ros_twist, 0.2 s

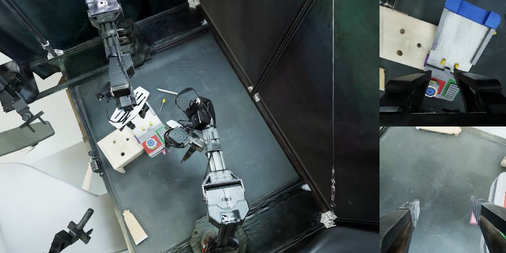R -17 -131 182, -69 -39 -60, -48 88 -2, 54. L -80 28 224, -3 -3 -100, 87 49 -4, 35. Camera -40 -298 1037, 13 27 -95, 90 -44 0

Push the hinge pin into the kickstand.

right_twist: {linear: {x: -0.107, y: -0.063, z: -0.016}, angular: {x: 0.12, y: -0.13, z: 0.42}}
right_gripper: {position: 0.053}
left_twist: {linear: {x: 0.049, y: 0.043, z: 0.014}, angular: {x: 0.03, y: 0.12, z: 0.41}}
left_gripper: {position: 0.034}
